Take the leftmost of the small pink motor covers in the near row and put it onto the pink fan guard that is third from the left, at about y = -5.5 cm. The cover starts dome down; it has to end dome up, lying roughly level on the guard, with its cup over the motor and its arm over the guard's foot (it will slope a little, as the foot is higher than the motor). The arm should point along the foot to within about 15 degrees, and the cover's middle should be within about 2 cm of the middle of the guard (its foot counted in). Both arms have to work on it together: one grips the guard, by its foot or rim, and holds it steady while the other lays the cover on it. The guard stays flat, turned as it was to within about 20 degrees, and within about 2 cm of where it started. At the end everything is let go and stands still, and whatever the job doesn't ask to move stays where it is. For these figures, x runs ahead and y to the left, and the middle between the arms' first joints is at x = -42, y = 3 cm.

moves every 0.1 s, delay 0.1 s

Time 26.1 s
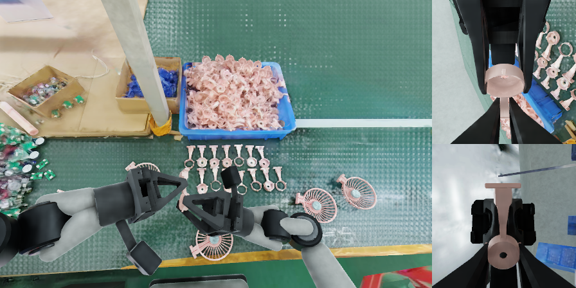C563 R488584266412457521454588489028e565573190 L490586275580547537453588490009e404529195

R501501500500500500495
R501501500500500500495 L500500500500500500522
R501501500500500500505 L500500500500500500522
L500500500500500500515
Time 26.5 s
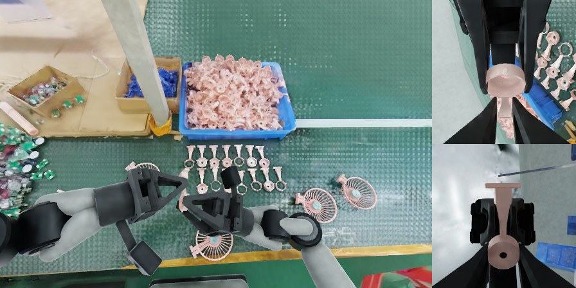C563 R488585266412457521454588489028e565573190 L490586274580547537453588490028e404529195

hold
hold
hold
hold
R510505498502500498500 L491495496499500500517
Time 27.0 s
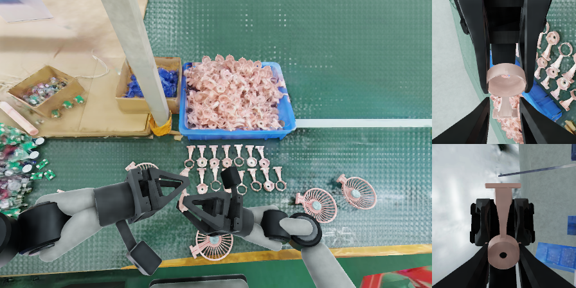C563 R488585266412457521454588489028e565573190 L490586274580547537453588490029e403528194

R519511495504500497500 L482490491499500499517
R518514494508499494500 L478492490497498499510
R514516493511498491500 L479494492496496499500
R508513493513497489500 L489501489493496498500
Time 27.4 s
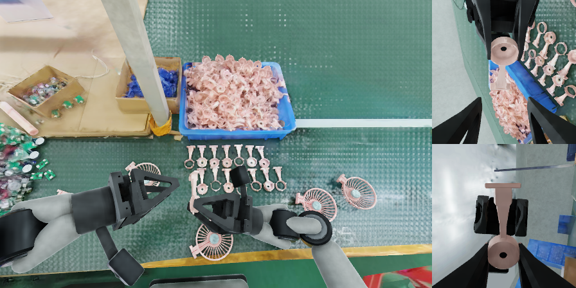C563 R494589264409461515461592499028e567572190 L483583271580546538456589485045e401525191

R507509495515497489500 L493506488491495497500
R506505498517497489500 L496509489489493496500
R505505497517497489500 L497512489488492496500
R505508496516497488500 L497515489488492496500
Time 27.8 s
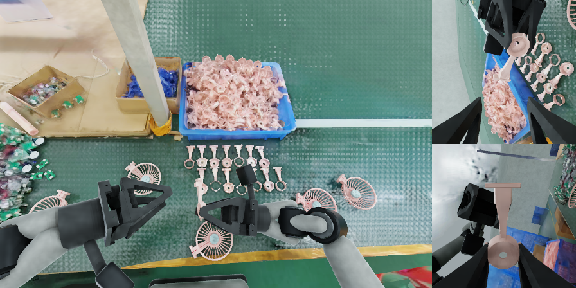C563 R497593263404473505474595519028e569570190 L483584267581545538465589470045e398524188

R504509494516497488500 L498515489488493496500
R505509495516497488500 L498514490488492496500
R505508495516496489500 L498514490488492496500
R505509495516496489500 L498514488487493496500
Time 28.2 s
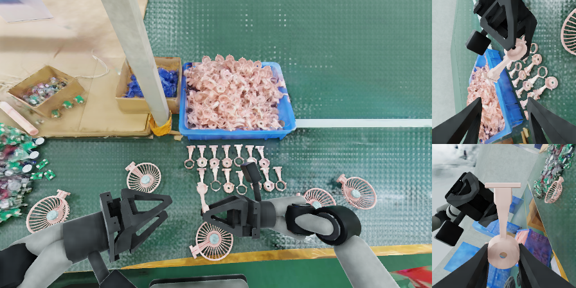C563 R498597261401489496488591539028e573567190 L483588263581544539476585453045e397525186

R504509495517497488500 L497515488487493497500
R504509494516496488500 L498514489487492497500
R505510494516495489500 L498514489487492496500
R505512494515493489500 L498514488488493496500
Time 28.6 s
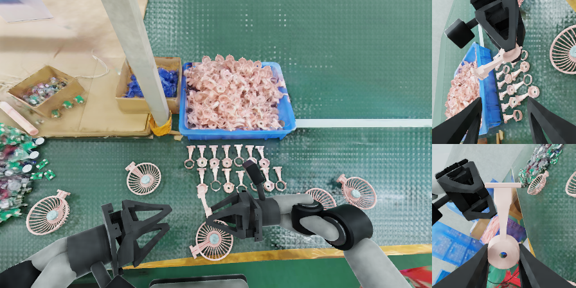C563 R500600260400503491497582557028e576564189 L483591259581544539487578439045e396526184

R504508494514491490500 L498515487488493496500
R503506495514490490500 L498515487487492496500
R504504496514489491500 L498515488487492496500
R504505496514488491500 L498514488487493496500
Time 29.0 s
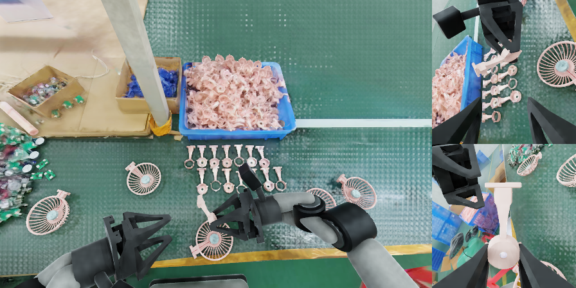C563 R502605258404521480500568574028e578561190 L483596255580544540501566425045e395528182

R504506496514488491500 L498514488487493496500
R504507496514489490500 L499514487487493496500
R505508496513489490500 L499515487487493496500
R504506496513488491500 L499515487487493496500
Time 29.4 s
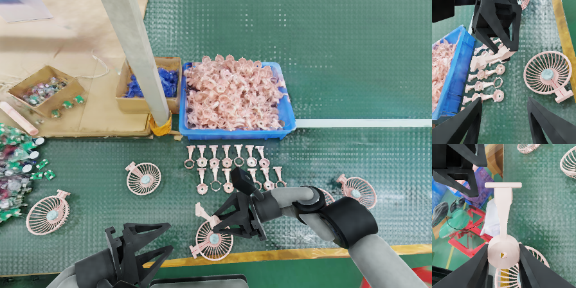C563 R504609257412538472496553585028e578558192 L483600251580544541514552416045e395530180

R504505496514488491500 L498514488487493496500
R504506496514488491500 L499514487487493496500
R505507496513488490500 L499514487487493496500
R504506496513488490500 L499514486487493495500
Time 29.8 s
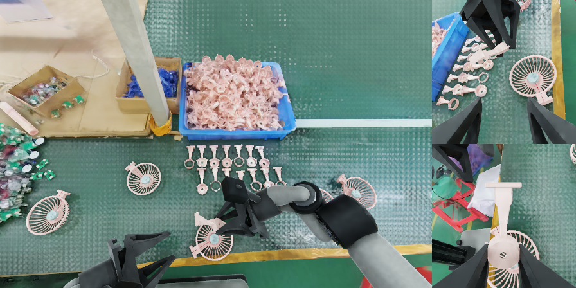C563 R506611256421552468488539591028e579556193 L483604248579545541525538411045e394532179

R504505496514488491500 L498514487487493495500
R504505496514488491500 L498514487487493496500
R505507496514488491500 L499514486488493496500
R504507497514489491500 L500514487488493496500
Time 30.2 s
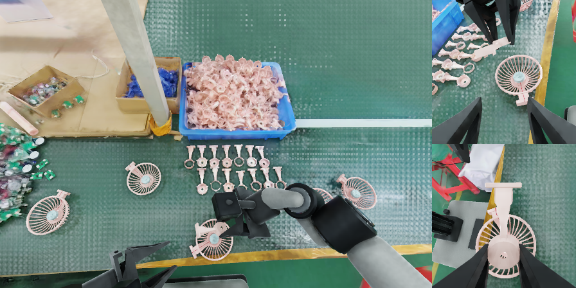C563 R507614254435568466476524594028e580553193 L483608243579545542536521409045e394534178

R504507498514489491500e505487501 L501516488488493496500
R504507498514489491500e504488501 L504519492490494497500
R505505499514489491500 L507522495492496498500
R503502500509493495500 L506517496495498499500
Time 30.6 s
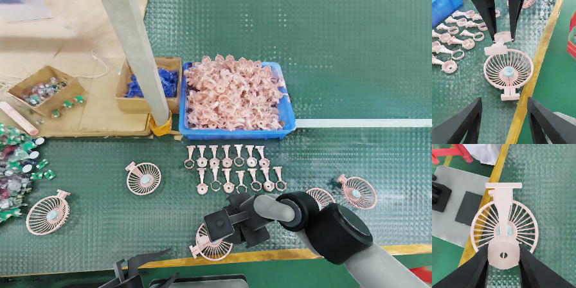C563 R510618254451583473462508592028e581549194 L484615240578546542546504411045e395538177

R501501499506495497500 L506512499
R501502499505496497500 L505511503499499500500
R500501498505496497500 L505512503
R499500499504497498500 L505511500
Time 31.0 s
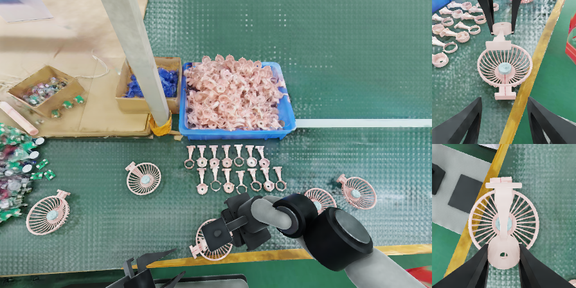C563 R510619253456586475457504590028e582548194 L487619240578546542547501412045e396542178

R500500499504497499500 L503509500
R500500499504498499500 L503507501
R500500499503498499500 L503507501499500501500
R500500499502498499500 L503507501
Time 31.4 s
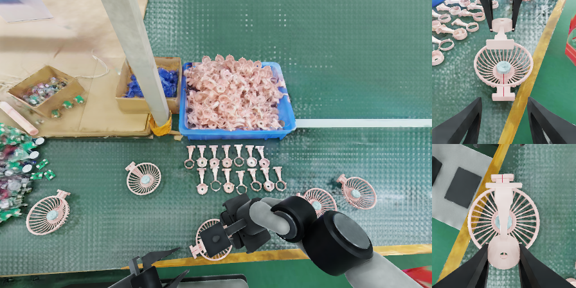C563 R511620253459588478455502589028e582548193 L488622240578546542547500412045e398545178

R500500499503498499500 L502507501
R499501498502498499500 L501506500
R498500498 L501504499
L501502499
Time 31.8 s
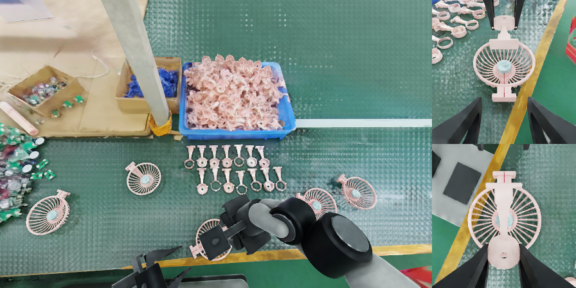C563 R511620253460589479454501589028e582547193 L488623241578546542548500412045e398546179

L500502499
L500503499
L500502499
L500502499
L500502499
L500502499
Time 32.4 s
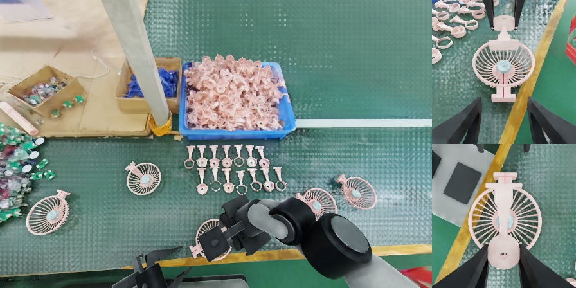C563 R511620253460589479453500588028e582547193 L488623241578546542548500412045e398546179

L500502499
hold
hold
hold
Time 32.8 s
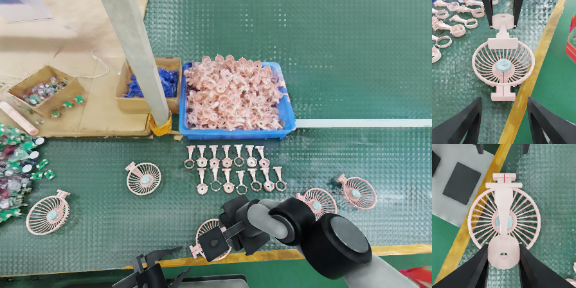C563 R511620253460589479453500588028e582547193 L488623241578547542547500412045e399547179

R498504499 L503507502
R495507497 L506514505
R492510496 L509516505
R491511496 L511514502
R490511495 L509511502
